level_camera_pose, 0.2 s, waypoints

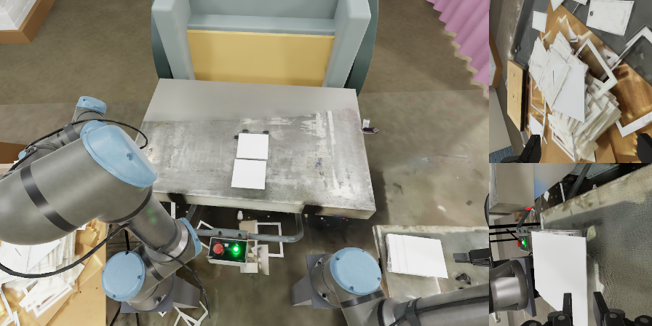R 653 907 167, -81 58 12, 57 82 -8, 23. L -611 805 365, -48 64 -60, 41 76 50, 88. Camera 972, -2 87 50, 100 2 0
R663727292419558512557582492023 L347701341452564440541576550088

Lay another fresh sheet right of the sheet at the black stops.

R661729292419558512557582492023 L347701341452564440540577550088
